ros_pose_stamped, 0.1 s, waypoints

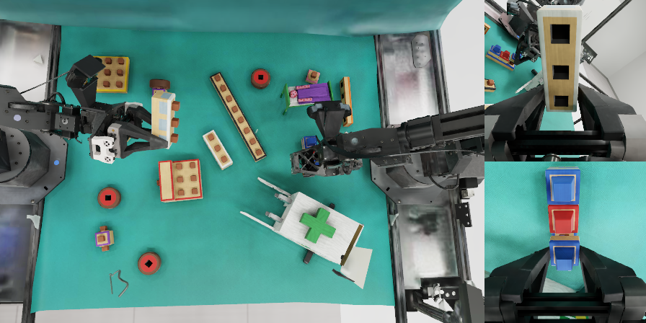R -15 -230 48, 0 0 -100, 7 -100 0, 30. L 6 105 241, -17 -99 -1, -69 11 72, 31. Camera -145 -12 826, 18 -5 -98, 0 -100 5
right_pose: {position: {x: -0.0148, y: -0.2301, z: 0.0480}, orientation: {x: -0.999, y: -0.035, z: -0.002, w: 0.000}}
right_gripper: {position: 0.0303}
left_pose: {position: {x: 0.0059, y: 0.1046, z: 0.2409}, orientation: {x: 0.633, y: -0.322, z: 0.207, w: 0.673}}
left_gripper: {position: 0.0310}

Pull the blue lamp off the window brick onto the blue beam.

right_pose: {position: {x: -0.0148, y: -0.2301, z: 0.0460}, orientation: {x: -0.999, y: -0.036, z: 0.002, w: 0.000}}
right_gripper: {position: 0.0000}
left_pose: {position: {x: 0.0054, y: 0.1040, z: 0.2414}, orientation: {x: 0.632, y: -0.322, z: 0.207, w: 0.674}}
left_gripper: {position: 0.0000}
